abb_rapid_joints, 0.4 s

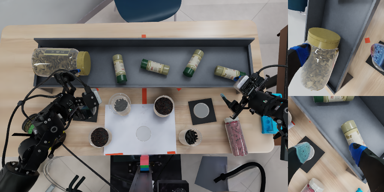R joints -5 75 -11 85 41 40 -9, 311 -290 195, 58 43 -70, 72 -67 19, 63. L joints 0 -55 12 114 -5 -33 33, 329 189 214, 70 -24 -67, -71 -25 -66, 95. Camera 153 -7 848, 20 0 -98, -3 -100 -1
T_ROB_R: MoveAbsJ [-4.8,75.2,-11.0,85.0,40.9,40.4,-8.9], vmax, fine, tool0;
T_ROB_R: g_MoveTo 62.6;
T_ROB_L: MoveAbsJ [0.5,-55.2,12.5,114.1,-4.6,-32.9,33.3], vmax, fine, tool0;
T_ROB_L: g_MoveTo 94.6;

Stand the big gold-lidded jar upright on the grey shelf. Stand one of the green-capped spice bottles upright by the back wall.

T_ROB_R: MoveAbsJ [23.0,73.7,-36.2,73.0,39.1,44.4,-7.9], vmax, fine, tool0;
T_ROB_R: g_MoveTo 62.1;
T_ROB_L: MoveAbsJ [-15.4,-57.9,24.5,105.9,0.6,-37.8,30.0], vmax, fine, tool0;
